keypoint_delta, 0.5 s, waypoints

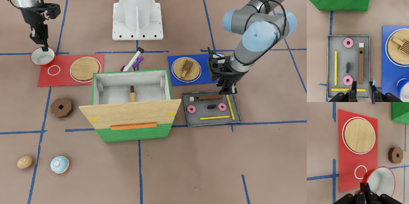R -435 702 566, 2 91 -42, 5 -42 -91, 5. L 314 714 393, 0 100 0, -10 0 99, 32. Camera 810, 4 91 41, 100 -4 0

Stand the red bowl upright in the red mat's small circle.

R501554501501499495500503503 L496570498
